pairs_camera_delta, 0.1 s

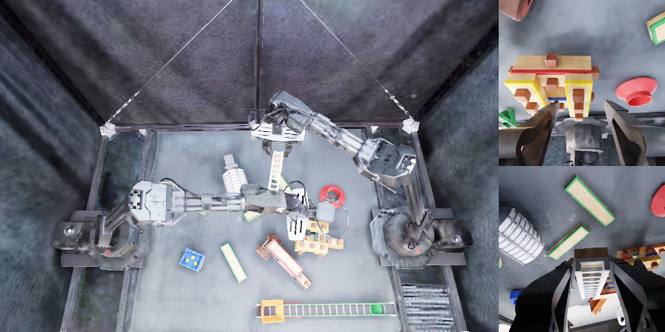R 90 -31 961, 8 62 78, 97 12 -19, 31. L 184 178 964, 50 40 77, 13 -91 39, 56. Camera 1056, -2 -40 -92

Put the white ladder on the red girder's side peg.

R: position x=+0 y=+0 z=+0 rotation rx=+0.0 ry=+0.0 rz=-0.1 grip=-31 | L: position x=+12 y=+7 z=+7 rotation rx=+0.1 ry=+1.0 rz=-0.1 grip=+1
